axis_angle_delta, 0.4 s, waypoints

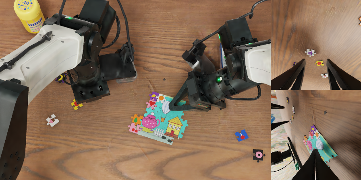R 330 -20 24, -15 77 -62, 17 -60 -78, 0. L 352 159 42, 7 6 -100, -93 -35 -9, 44. Camera 5 1 850, 39 7 -92, 6 -100 -5

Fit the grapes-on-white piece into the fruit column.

right position: 0.1 0.2 0.6; rotation: 0.90 0.38 -0.23 2.7
left position: 2.3 0.8 -0.6; rotation: -0.55 0.20 -0.81 6.9
